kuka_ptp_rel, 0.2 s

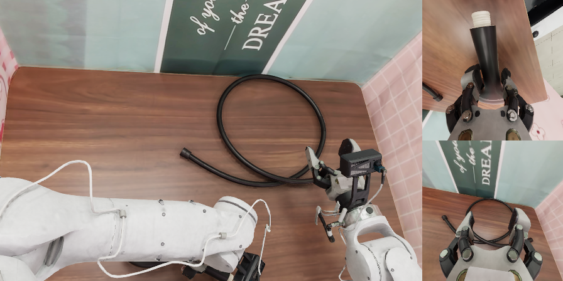R joints -112 -57 86 -125 -72 14 9, 426 -255 217, 98 12 -15, 13 -98 12, 79. L joints 19 -76 14 -98 40 -34 -70, 238 11 37, -6 1 -100, -81 58 5, 40. Camera 159 192 871, 38 -27 -89, -11 -96 25

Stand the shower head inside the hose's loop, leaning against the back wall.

R: PTP_REL {A1 -5.62, A2 -0.05, A3 0.53, A4 0.20, A5 -4.52, A6 1.82, A7 -7.76}
R: GRIP(62.0)
L: PTP_REL {A1 -1.49, A2 0.06, A3 -2.20, A4 -0.08, A5 -5.42, A6 0.78, A7 -2.20}
L: GRIP(0.0)
